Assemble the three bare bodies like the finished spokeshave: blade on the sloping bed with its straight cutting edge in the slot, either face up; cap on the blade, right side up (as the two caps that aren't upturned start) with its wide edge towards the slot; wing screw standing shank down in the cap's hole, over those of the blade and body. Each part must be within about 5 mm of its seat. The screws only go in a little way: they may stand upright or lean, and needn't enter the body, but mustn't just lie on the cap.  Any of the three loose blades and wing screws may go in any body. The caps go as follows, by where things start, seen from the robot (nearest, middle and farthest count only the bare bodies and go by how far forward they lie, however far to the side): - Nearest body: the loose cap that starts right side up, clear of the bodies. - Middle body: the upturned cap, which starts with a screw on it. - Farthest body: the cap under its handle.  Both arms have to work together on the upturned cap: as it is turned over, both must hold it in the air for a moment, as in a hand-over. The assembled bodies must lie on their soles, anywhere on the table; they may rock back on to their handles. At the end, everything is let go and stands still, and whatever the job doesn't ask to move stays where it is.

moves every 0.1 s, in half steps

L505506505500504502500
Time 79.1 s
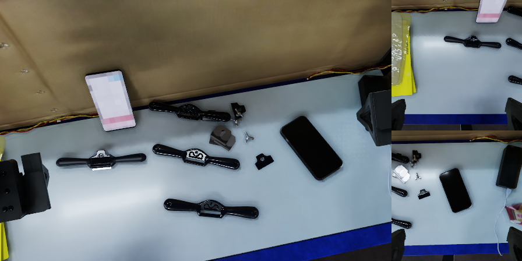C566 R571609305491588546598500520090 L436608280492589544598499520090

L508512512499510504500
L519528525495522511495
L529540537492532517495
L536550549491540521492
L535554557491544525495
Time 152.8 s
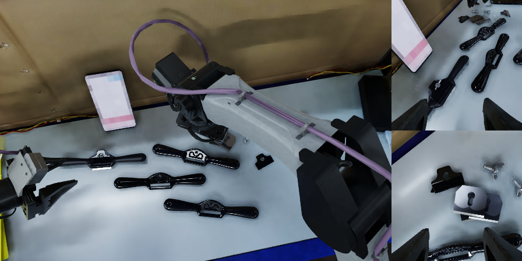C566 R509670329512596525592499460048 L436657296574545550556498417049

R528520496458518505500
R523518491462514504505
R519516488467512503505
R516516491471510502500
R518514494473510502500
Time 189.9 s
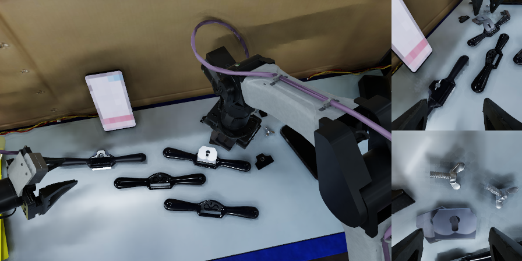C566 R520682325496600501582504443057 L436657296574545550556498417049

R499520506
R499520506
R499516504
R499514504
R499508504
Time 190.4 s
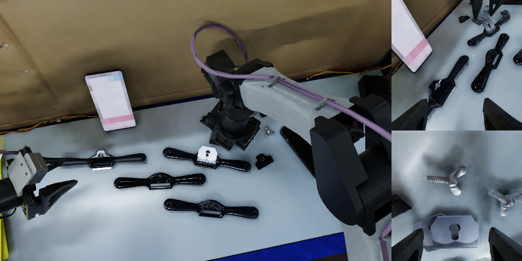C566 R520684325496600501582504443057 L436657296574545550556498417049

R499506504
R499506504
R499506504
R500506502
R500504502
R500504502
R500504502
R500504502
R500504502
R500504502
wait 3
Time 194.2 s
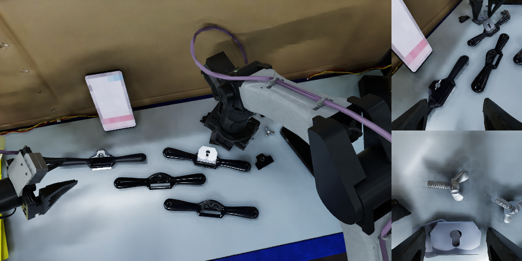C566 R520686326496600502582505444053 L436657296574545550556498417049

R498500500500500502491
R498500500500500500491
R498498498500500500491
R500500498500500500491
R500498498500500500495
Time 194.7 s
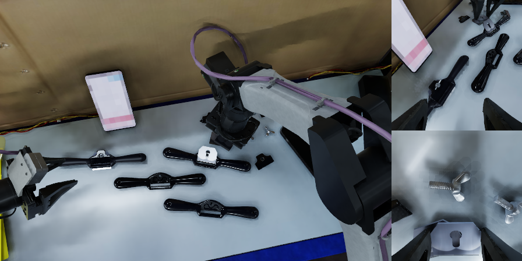C566 R520686326496600503582505444043 L436657296574545550556498417049

R500500498500500500495
R500500498500500500495
R502498500500502500506
R502500498
R500500498
R500490498
R500480498
R500454498
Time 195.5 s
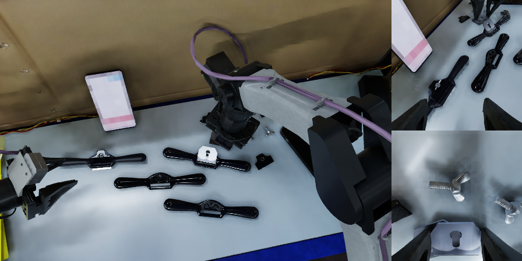C566 R520686326496600503582505444043 L436657296574545550556498417049

R500428498
R500398502
R497372505
R492378482514494501500
R489394455521486496500
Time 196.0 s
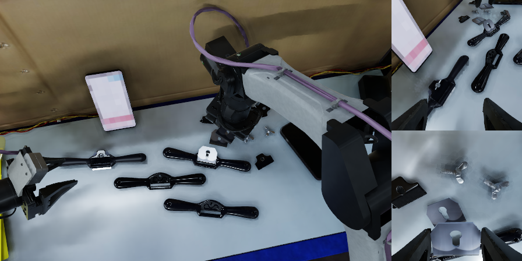C566 R520674325497600503583504445043 L436657296574545550556498417049

R485422427529478490500
R477446417534472487500
R480464451530480492500
R481466463536482494500
R479464467542482495500
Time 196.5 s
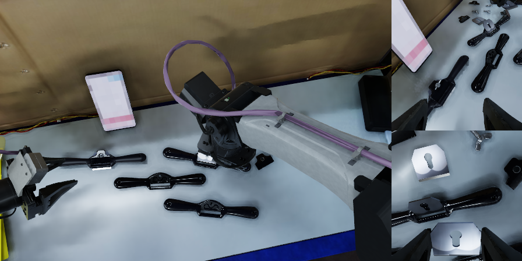C566 R517669309505599516592502460043 L436657296574545550556498417049

R487464475536486496500
R475462466537482498500
R473466463542482497500
R483472474535488499500
R477476464535486499500
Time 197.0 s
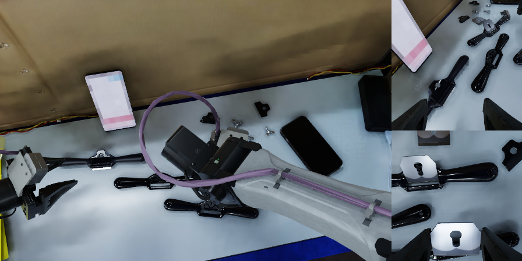C566 R514669297508594532597499477043 L436657296574545550556498417049

R477478473536488502500
R483480474535490499500
R479482473533490501500
R479480485530494504500
R484480488527496506500
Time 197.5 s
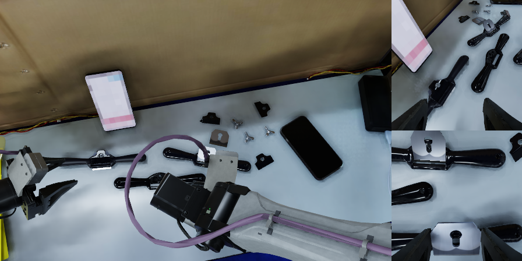C566 R512671289509589545599496488043 L436657296574545550556498417049

R486478491525498507500
R487476495523500507500
R486474497521500509500
R486474497519500508500
R489478495517500508500
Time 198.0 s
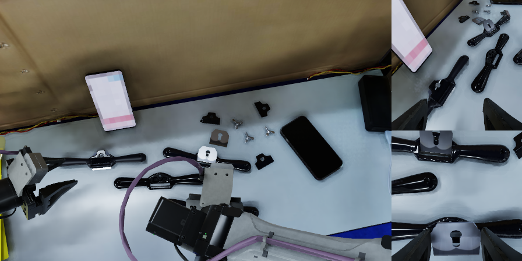C566 R510672286508585552600495493043 L436657296574545550556498417049

R489478495517500508500
R490478498515500507500
R493476503512502509500
R494476507510504508500
R494476507510504508500
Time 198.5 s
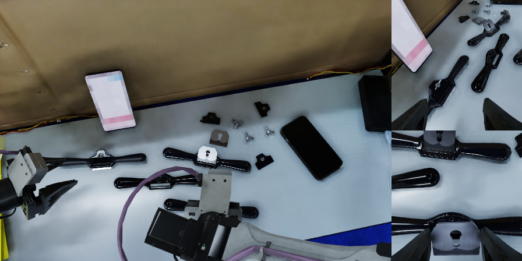C566 R510672284507583555600495494043 L436657296574545550556498417049

R494476507508504508500
R492476507508504508500
R494476507508504510500
R494476507508504510500
R492476507508502508500
R494476507508502508500
R494476507508502508500
R494476507507502508500
R495476505507502508500
R495476505507502508500
R495476505507502508500
R495476505507502508500
R495476505507502508500
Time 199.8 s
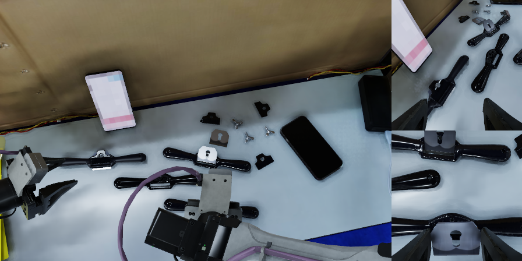C566 R509672284507583556600496494043 L436657296574545550556498417049

R495478505507502508500
R497486503505502505500
R498494502
hold
hold
R500502502506504499500
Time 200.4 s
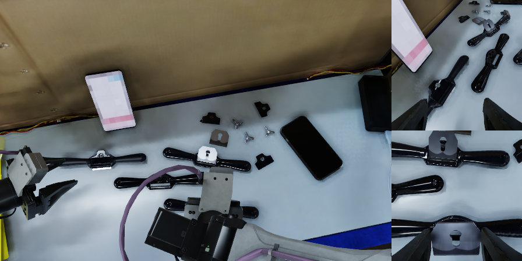C566 R509669285505581558600499493043 L436657296574545550556498417049

R499506504509506496500
R503516507519512488500
R506528510529516480500
R506534511532518476500
R505526515533518479500
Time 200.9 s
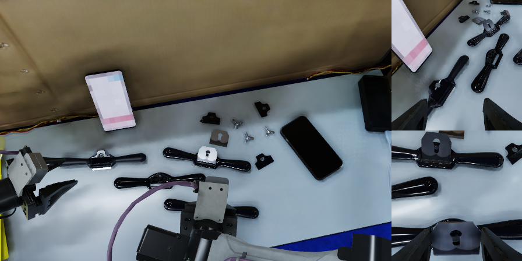C566 R509673285516573567599491487043 L436657296574545550556498417049

R504512517530518484500
R504508517525514489500
R505510513518510492500
R508514510512508490500
R505514507508506492500
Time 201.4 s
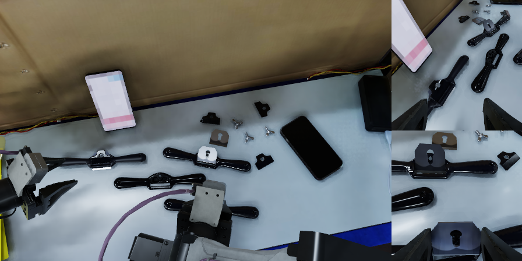C566 R509675287523563574597489479043 L436657296574545550556498417049

R503512505506504493500
R501512504504502493500
R502510502502500492500
R502510502502500492500
R502508502501500494500
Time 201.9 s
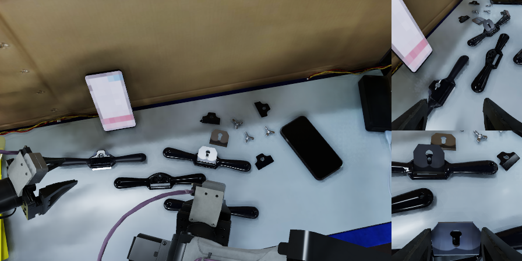C566 R509676287524562575597489478043 L436657296574545550556498417049

R502508502501500494500
R502508502501500494500
R502508500499500494500
R502508500499500494500
R502508500
R500506502
R500506502
R500506502
R502506500
R502506500
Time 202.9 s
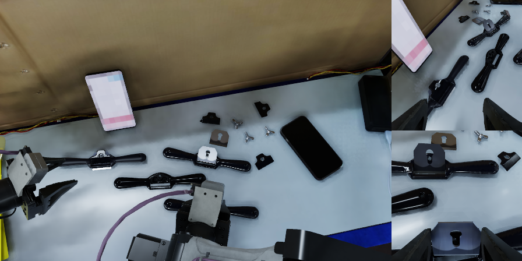C566 R509677288525562575597488478043 L436657296574545550556498417049

R504504501
R502502500
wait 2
R504504501
R504504501
R504502501
R504502501
